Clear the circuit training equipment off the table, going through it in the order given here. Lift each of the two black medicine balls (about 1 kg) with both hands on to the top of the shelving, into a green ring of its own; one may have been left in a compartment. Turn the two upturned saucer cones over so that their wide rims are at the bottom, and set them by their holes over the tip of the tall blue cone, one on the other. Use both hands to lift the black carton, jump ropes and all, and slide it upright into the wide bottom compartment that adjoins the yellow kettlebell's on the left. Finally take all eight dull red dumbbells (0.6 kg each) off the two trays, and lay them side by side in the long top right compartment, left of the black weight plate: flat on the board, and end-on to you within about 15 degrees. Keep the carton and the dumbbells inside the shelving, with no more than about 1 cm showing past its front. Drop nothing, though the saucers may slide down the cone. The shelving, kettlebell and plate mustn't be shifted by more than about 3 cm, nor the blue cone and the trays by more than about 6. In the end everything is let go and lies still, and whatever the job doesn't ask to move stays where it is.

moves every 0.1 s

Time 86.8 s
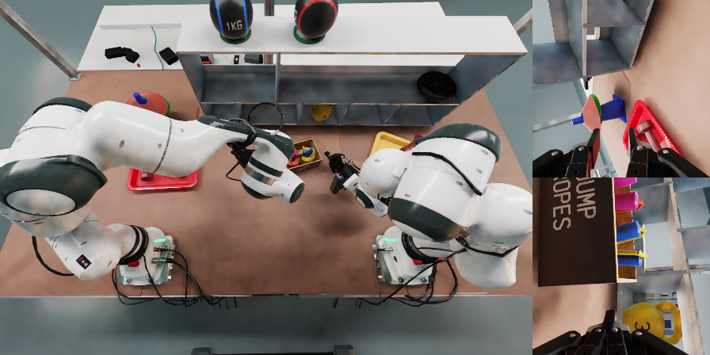C570 R564718361450520584497402522001e572588277 L462680346442544569518589458034e409578289

R493515509502500497500 L577560479511533491500e536526500
R497510507502500497500 L576561476510533490500e536528499
R499506506502501497500e482518478 L575561475509533490500
R500505506502501497500e482517475 L570560477508530490500
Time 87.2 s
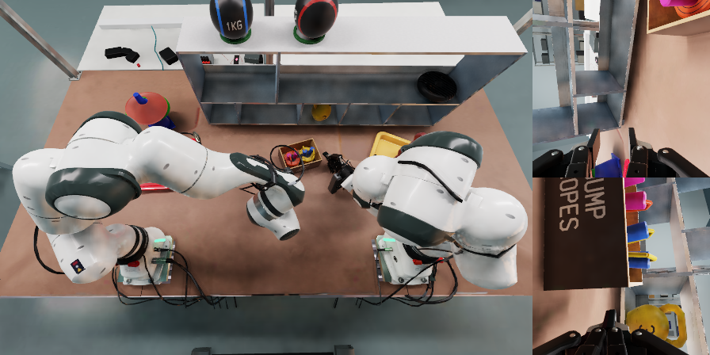C570 R563720362450520584497402522001e568592275 L487696340475538589510593464034e420586289

R499505506502500497500 L564560480507528491500
R496505504501499497500 L548556495504519493500
R498505504 L535552508501512495500
R502504504e488514482 L524547520498505496500
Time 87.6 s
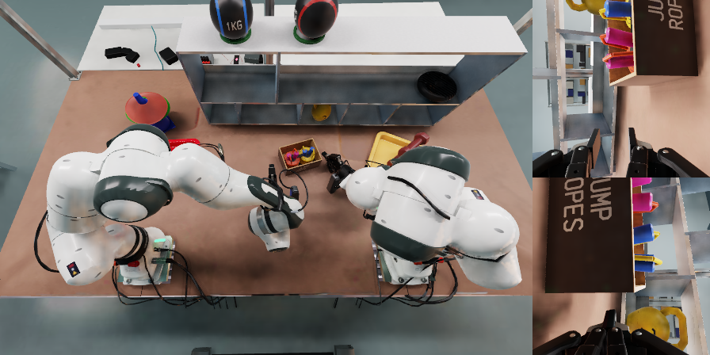C570 R562721362450521584494402521001e564596269 L500710339498531595506595469034e429596290

R503501503e490512482 L518543526497501496500
L514535522497499496500
R500499498 L511529515497499496500
R500500498 L509522505496499496500
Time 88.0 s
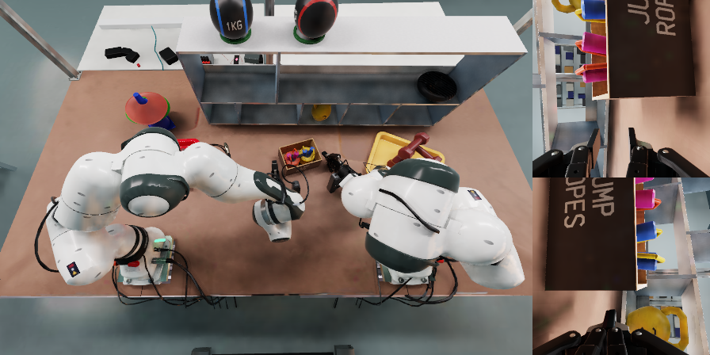C570 R562722363450521584494402520001e562599265 L503718347498531595506595470034e432603293

R502499500e499501495 L507516499496500496500
R502498501e499501496 L505511496496500496500
L504509496496500496500
L503509495496500497500
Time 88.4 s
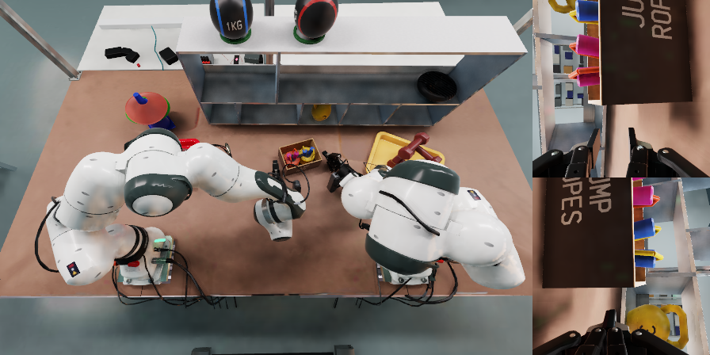C570 R563721363451521584494402521001e562599264 L504719347498531595506595469034e433605293

R500500498 L503509495496500497500
L501508496497500497500
L500506498498499498500
L499504499
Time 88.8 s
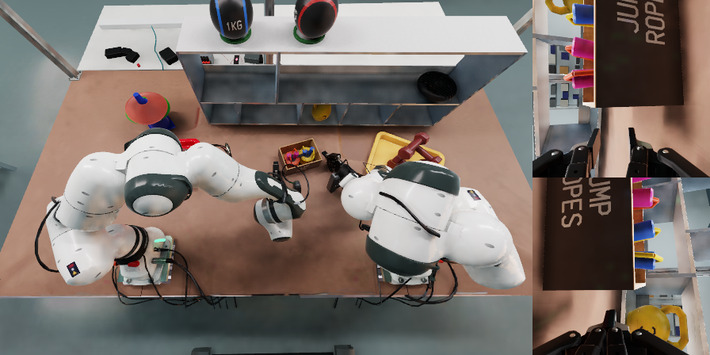C570 R562721363451521584494402521001e562599264 L505721346499533594509594467034e433605293

L499503499
L500502499
hold
hold
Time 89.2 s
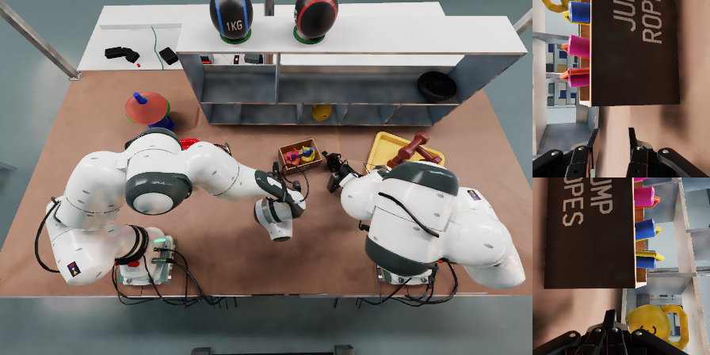C570 R563722363451521584494402521001e562599264 L505722346499534594509594466034e433605294

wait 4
R498499499 L502499501
R495499499500499500500 L505498501
R490499498 L510498502501499500500
R485498497500498500500e498502487 L514498503
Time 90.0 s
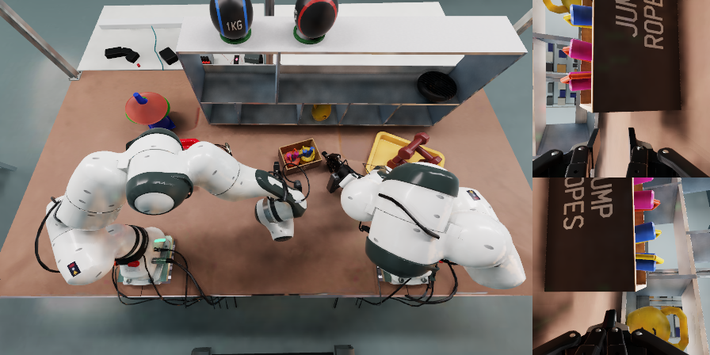C570 R562721363450521584494402521001e562599262 L506722347499534594511593466034e433606294

R482498496e498502484 L516498503
R479499495500498501500 L516498503
R475500493500497501500 L516496501
R472501492500496501500 L516494499501501502500
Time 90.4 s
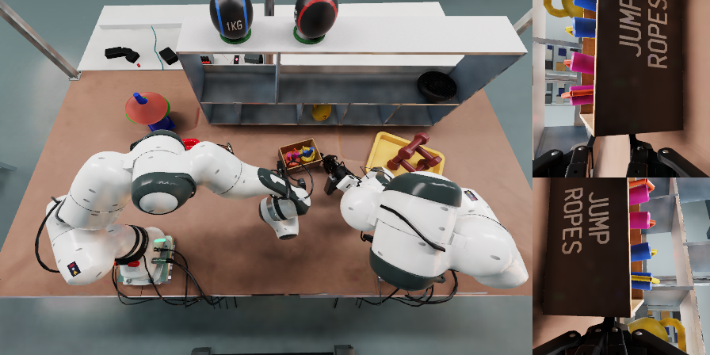C570 R557720360448520583494402520001e562599258 L510722348498535594512593466034e434608294

R471501492500495501500 L516492498501502502500
R466501489500494502500e499503488 L517490497501503501500
R463500488500493502500e499504485 L518489497501504501500
R460500486500492502500 L520488497501504500500
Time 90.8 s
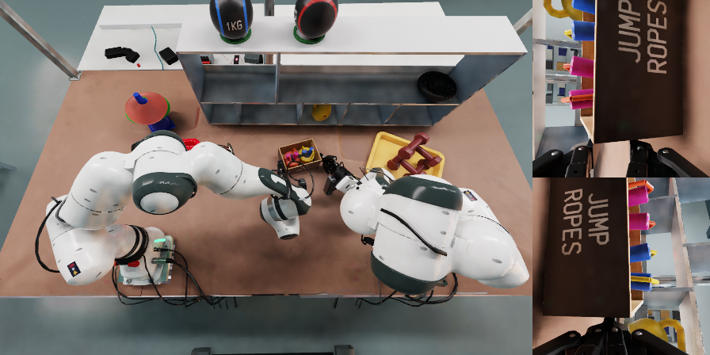C570 R557720360448520583494402520001e562599256 L510721348498535594512593466034e434609294

R460501486500492502500 L520488497501504500500
R461501486500492503500 L520488497501504500500
R461502487500492503500 L520488497501504500500
R460501487500492503500 L520488497501504500500
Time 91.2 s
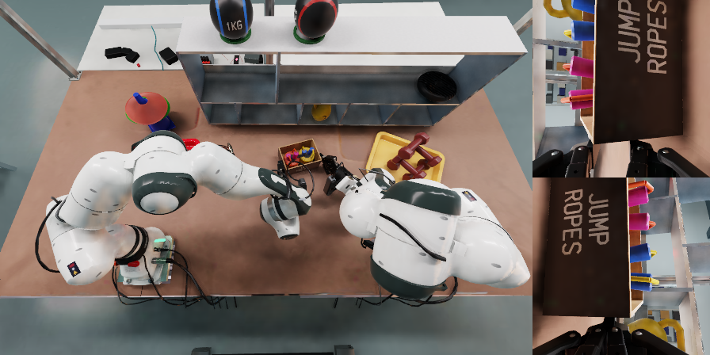C570 R557720359448520583494402520001e561600254 L510721348498535594512593466034e434609294

R460501487500492503500 L520488497501504500500
R460501487500492503500 L520488497501504500500
R460501487500492503500 L520488497501504500500
R460501487500492503500 L520488497501504500500
R462498488500492502500 L521485497502504501500
R463494489500493502500 L522481498502504501500
R460485490500493502500 L520471500502505501500
R458477492500494503500 L518462503502505501500
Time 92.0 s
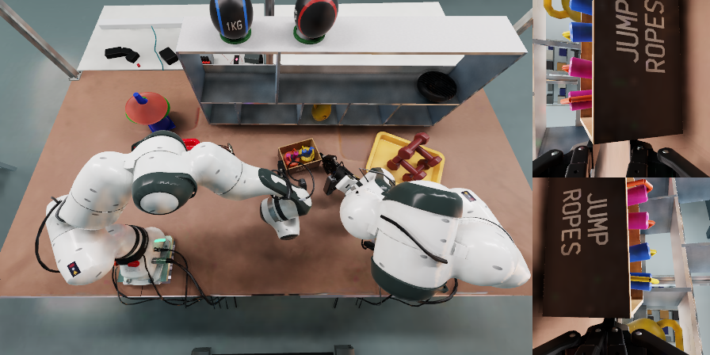C570 R557719360448520583493402520001e562599253 L510721348497534594511594466034e434608295

R449469497501496503500e521470490 L509453512502508501500
R439463500501497504500e526463494 L499448519502511501500
R429464503501499504500 L489450526501513500500
R434471498501497504500 L495458520501513500500
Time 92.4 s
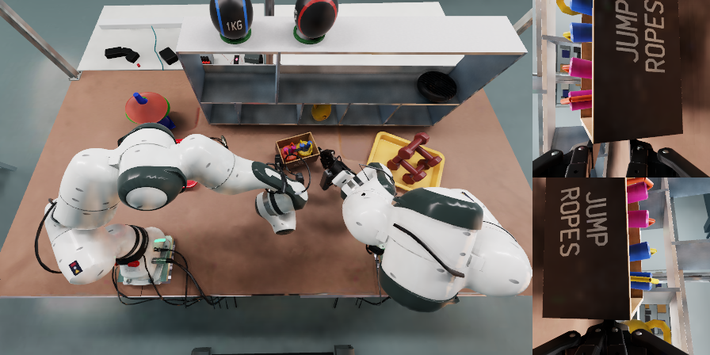C570 R552712364452519586495402519001e564596250 L506714353499533594510594467034e429602296

R432474500502498503500 L493461522501515500500
R434476501502499503500 L496463520502516499500
R430476505502501502500 L492464522502517499500
R424475508502501502500 L488465524502518498500
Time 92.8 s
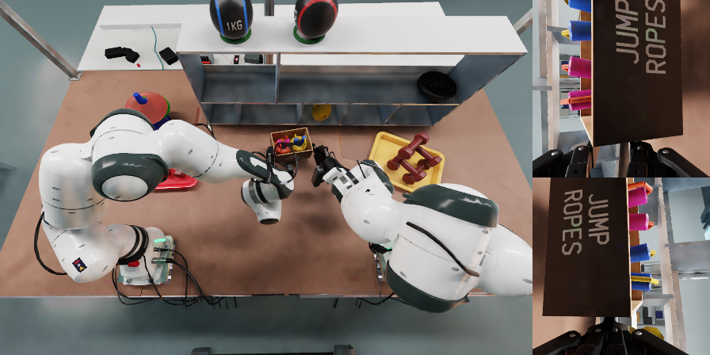C570 R545709368457517589498402518001e566593250 L498710362506534594505594466034e421594299

R432478505 L495468515502515497500
R434478504502498501500 L498469511502514497500
R433482506503500501500 L497473509502515497500
R428485508503503501500 L494476511502517496500
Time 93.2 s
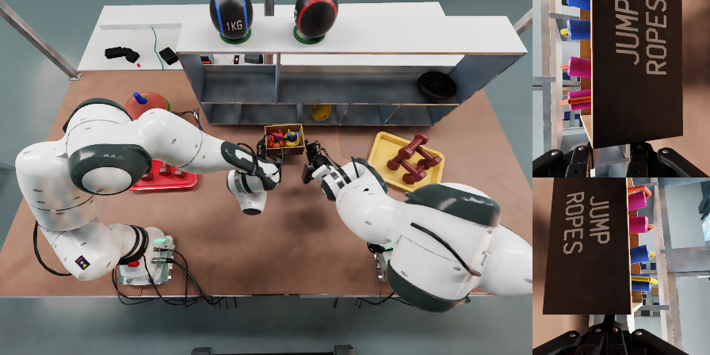C570 R537707371463516591500402517001e566593251 L490708369513533593502594467034e414588300

R426487508503502501500e500498517 L492479510501517496500
R425492510503501500500e495504519 L491483511501516497500
R431494513503499500500 L497484508501515498500
R437495515503499500500 L503484505501514498500
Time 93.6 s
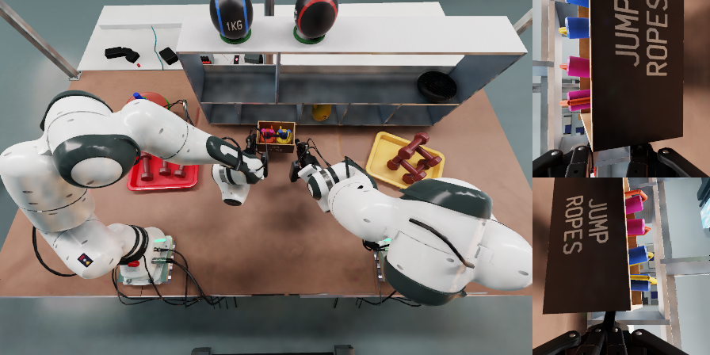C570 R527707372469515594502401517001e565594253 L480709377522532592499594467034e409585302

R445495514503498499500 L510484499500512497500
R450495515503497499500 L515484497500511497500
R454494515504495499500 L519483496500510498500
R456493515504495499500 L522482495500509498500
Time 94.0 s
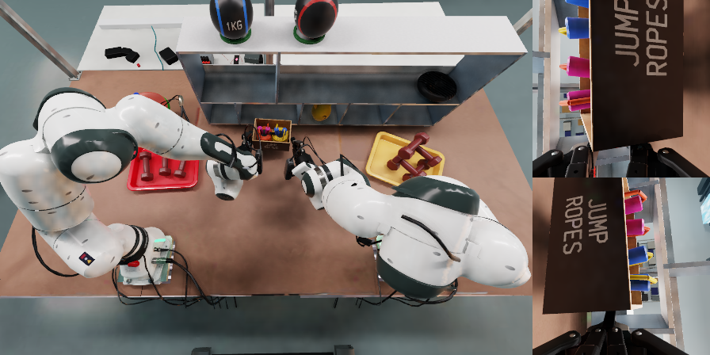C570 R524708375471515595503401516001e564596255 L477710381525532591498594467034e406584304

R457492515504495499500 L523482495500509498500
R457492515504495499500 L524482496500509497500
R457491512503495499500 L525482494500509497500
R458491512503494499500 L526482495500508497500
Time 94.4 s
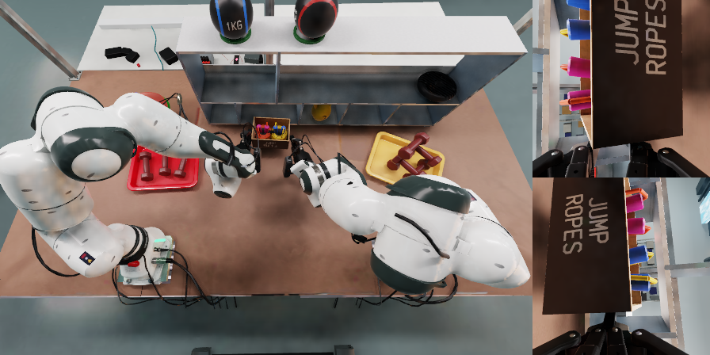C570 R523708378472514595503401516001e562598256 L476710383526532591498594467034e406584304

R458490512503494499500 L528482496500508498500
R459490510503494499500 L529482495500508498500
R459490508503494499500 L529482493500508498500
R458490506503493499500 L529482492500508498500
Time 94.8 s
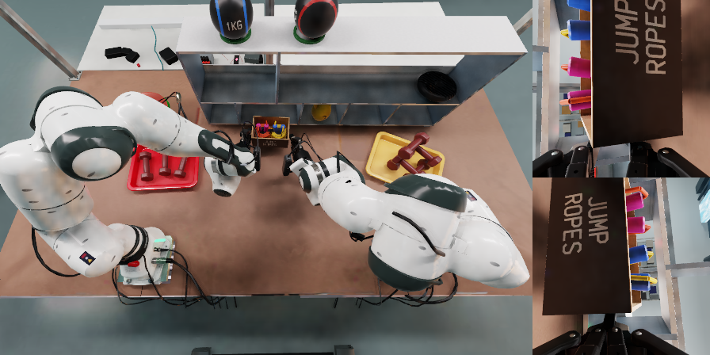C570 R523708380472514595503401515001e562599257 L475710385526532591498594467034e405584304

R458490505503493499500 L529482491500508498500
R457490504503493499500 L529482490500508498500
R457490504503493499500 L530482490500508498500
R458490504503493499500 L530482490500508498500
R458490504503493499500 L530482490501508498500
R458490504503493499500 L530482490501508498500
R458490504503493499500 L530482490501508498500
R458490504503493499500 L530482490501508498500
R458490504503493499500 L530482490501508498500
R458490503503493499500 L530482490501508498500
R457490508503492499500 L529482493500507498500
R456490512502491499500 L528482496500506498500
R454492524502489500500 L527483505499504499500
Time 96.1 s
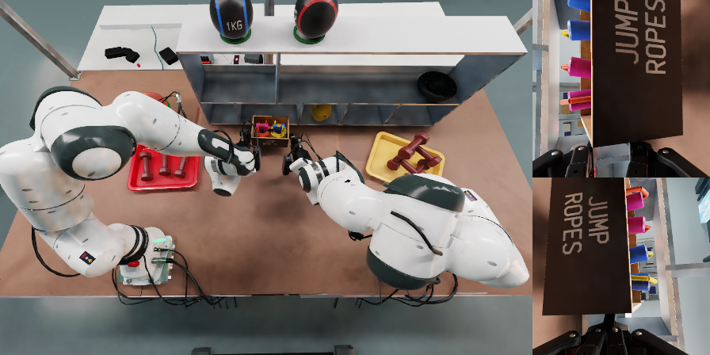C570 R522708381472514595503401515001e561600258 L475710386525533591498594467034e405584305

R452493534501488501500 L525484512499502500500
R453495543501488501500 L527486522
R454497547501489501500 L528489529
R455500546501490501500 L530493533499503500500
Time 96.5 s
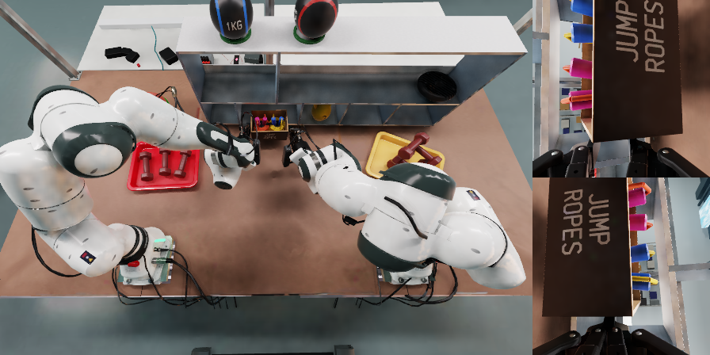C570 R521708393469514594503401516001e560602265 L474709393523534591499594466034e404585306

R455502544501490501500e495521539 L531497536499504500500
R456504542502491500500e496521538 L532500538500505500500
R457504541501491500500 L533501538500506500500
R457503539501491500500 L534500537501506500500
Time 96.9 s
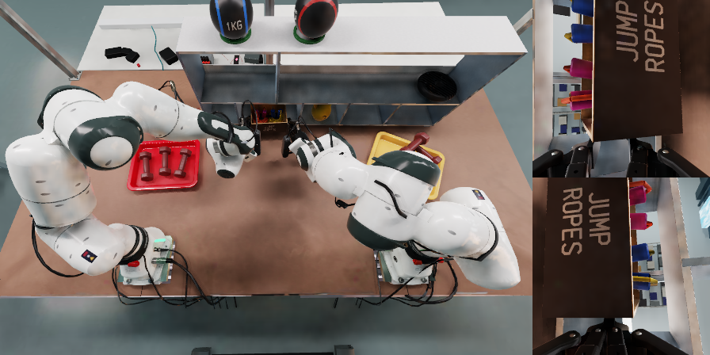C570 R521710404468514594503401515001e559607274 L473710403521535591500594465034e404589311

R458502538501491500500 L534499536501507500500
R458500535501491501500 L535497532501507500500
R458500532502491501500 L535496528501507500500
R458499528502491501500 L535494524501507500500
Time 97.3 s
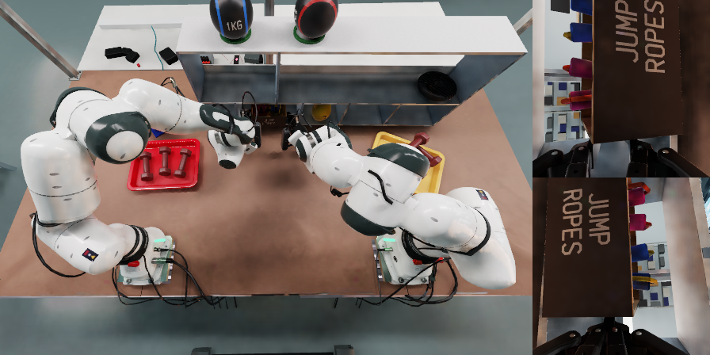C570 R521712416468514594503401515001e559612282 L473713415520535592500593464034e404594316

R458498526502491500500 L536493521501507500500
R459497520501491500500 L536492515501508500500
R459496516501492500500 L536491510501508500500
R459495509501492501500 L536491504501508500500
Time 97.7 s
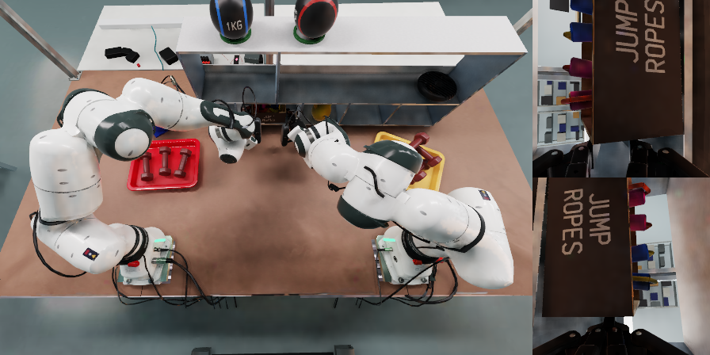C570 R521714421468514594502401515001e559615285 L473715421520535592500593464034e404598319

R460495504501491501500 L536491499501508500500
R464498501500492501500 L533493496500507501500
R469500499500493501500 L529495495500506501500
R478501499500495501500 L520497498501504502500
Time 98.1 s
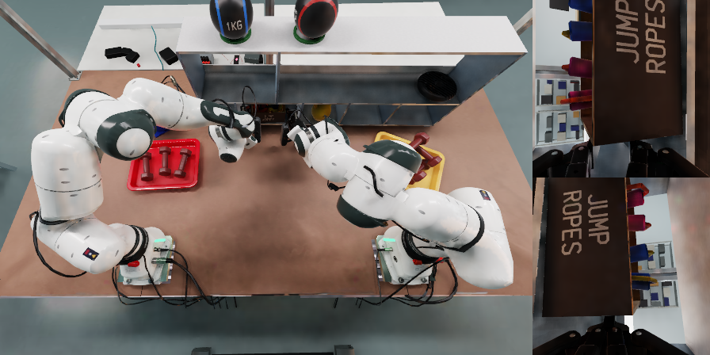C570 R520714422468514594503401516001e559616286 L473715422519535592500593464034e404598319

R486502499499497501500 L511498500501502502500
R493502497499500501500 L504499500501499502500
R501502495499503501500 L497499500502496503500
R506501493499507501500 L492498497501492502500
